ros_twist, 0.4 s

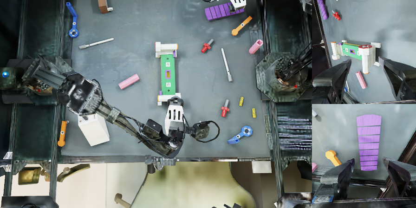R 298 -265 75, 1 0 -100, 97 22 1, 62. L -126 -40 110, 68 -19 -71, -72 0 -69, 60. Camera -291 28 1039, 18 1 -98, -1 -100 -1

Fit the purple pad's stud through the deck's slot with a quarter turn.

right_twist: {linear: {x: -0.002, y: -0.001, z: -0.001}, angular: {x: 0.00, y: 0.00, z: 0.00}}
right_gripper: {position: 0.063}
left_twist: {linear: {x: -0.002, y: 0.001, z: 0.000}, angular: {x: -0.01, y: 0.00, z: 0.01}}
left_gripper: {position: 0.061}
